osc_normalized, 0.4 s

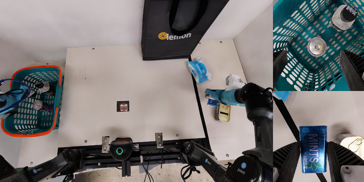R 235 -431 233, 19 -9 -98, -41 -91 0, 42. L 267 504 249, 18 21 -96, 72 -69 -1, 85. Camera 112 -32 852, 29 -2 -96, -6 -100 0

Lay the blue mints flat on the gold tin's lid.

[-0.258, -0.274, -0.036, 0.013, -0.002, 0.032, 1.00, 0.000, 0.000, 0.000, 0.000, 0.000, 0.000, -0.86]
